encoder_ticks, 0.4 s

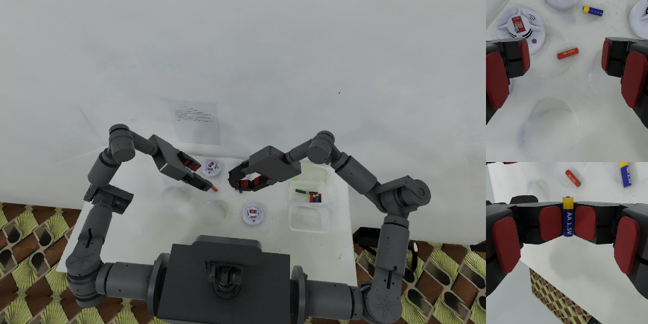R joints 7 75 17 -74 -68 -76 -123, 445 27 154, -3 65 -76, 4 -76 -65, 2. L joints -150 -75 123 -104 -66 109 -9, 492 182 121, 17 -48 -86, -85 -52 12, 106. Camera -135 -40 1271, 53 4 -85, 9 -100 1
2126,2902,2247,1209,1278,1186,654,2,346,1194,3442,866,1295,3291,1945,106

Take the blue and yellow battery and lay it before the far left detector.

2129,2905,2248,1209,1278,1187,657,0,384,1165,3383,865,1197,3194,2184,106
